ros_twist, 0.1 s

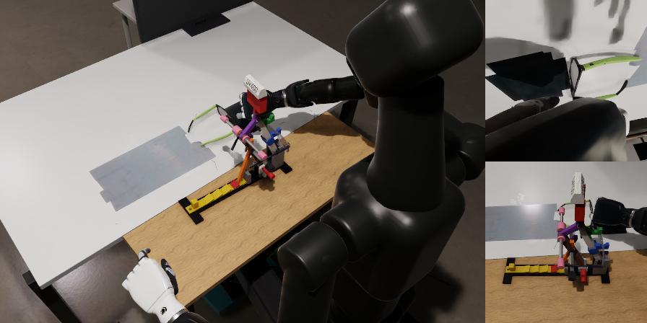R 629 -93 74, 55 9 -83, 8 98 16, 17, tips -31 88 169, -32 131 176, -33 99 117, -52 101 114, -69 103 109. L 277 397 162, 78 -40 -49, 63 45 64, 32, tips -7 85 173, -7 137 185, 6 98 122, 25 101 123, 44 103 122. Camera -267 552 1054, 55 -39 -74, -58 -81 0

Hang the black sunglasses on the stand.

right_twist: {linear: {x: 0.016, y: 0.023, z: -0.021}, angular: {x: 0.00, y: 0.00, z: 0.00}}
right_gripper: {position: 0.023}
right_thumb: {thumb_x: 0.000, thumb_y: 0.000, thumb_z: 0.000}
right_index: {index_x: 0.000, index_y: 0.000, index_z: 0.000}
right_middle: {middle_x: 0.000, middle_y: 0.000, middle_z: 0.000}
right_ring: {ring_x: 0.000, ring_y: 0.000, ring_z: 0.000}
right_little: {little_x: 0.000, little_y: 0.000, little_z: 0.000}
left_twist: {linear: {x: 0.000, y: 0.000, z: 0.000}, angular: {x: 0.00, y: 0.00, z: 0.00}}
left_gripper: {position: 0.033}
left_thumb: {thumb_x: 0.000, thumb_y: 0.000, thumb_z: 0.000}
left_index: {index_x: 0.000, index_y: 0.000, index_z: 0.000}
left_middle: {middle_x: 0.000, middle_y: 0.000, middle_z: 0.000}
left_ring: {ring_x: 0.000, ring_y: 0.000, ring_z: 0.000}
left_little: {little_x: 0.000, little_y: 0.000, little_z: 0.000}
